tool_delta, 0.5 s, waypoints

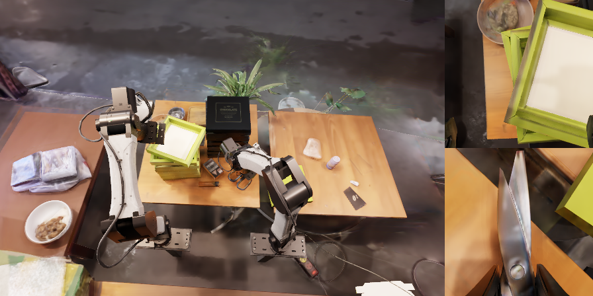R 148 965 459, 38 88 30, 67 -4 -74, 27. L -232 683 450, 1 88 47, 100 2 -7, 98. Camera 1000, 2 86 50, 100 -3 0

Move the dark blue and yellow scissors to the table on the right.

R583542466504502502490
